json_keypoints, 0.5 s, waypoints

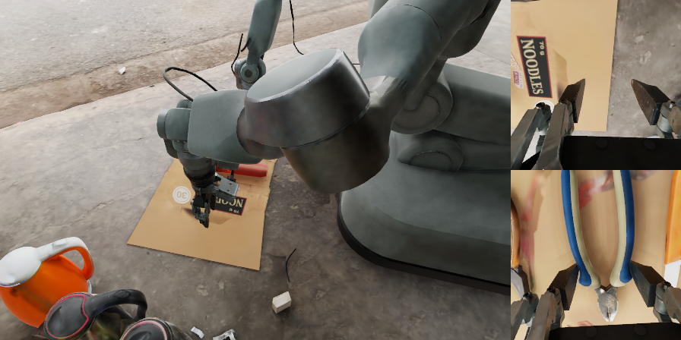R 403 -194 21, 0 1 -100, 1 100 1, 60. L 380 342 198, -1 0 -100, -6 100 0, 56. Camera 149 762 869, 17 -66 -73, -97 -24 -1
{"right": {"points": [402.9, -194.3, 140.5, 402.7, -233.5, 20.3, 403.9, -153.7, 20.8]}, "left": {"points": [381.2, 341.6, 317.7, 378.1, 379.5, 197.8, 382.4, 304.0, 197.7]}}

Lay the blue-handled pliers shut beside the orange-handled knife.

{"right": {"points": [404.2, -196.0, 139.4, 404.9, -218.4, 19.3, 405.6, -173.0, 19.5]}, "left": {"points": [380.7, 343.5, 317.7, 377.7, 380.4, 197.3, 381.6, 303.9, 198.1]}}
